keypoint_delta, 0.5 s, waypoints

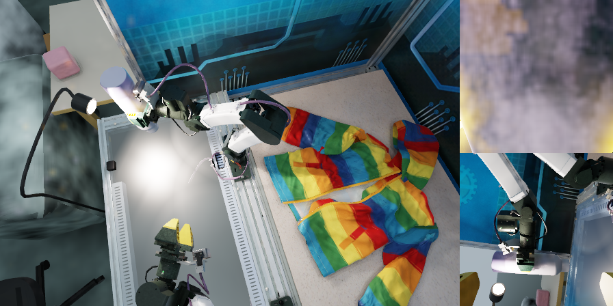R -137 723 58, 22 2 98, 16 98 -6, 92. L -321 723 457, -97 10 24, 24 1 97, 84. Camera 922, 0 93 36, 100 0 0

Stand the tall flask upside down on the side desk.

R500500500499495500501504500 L440476517507455486512457572
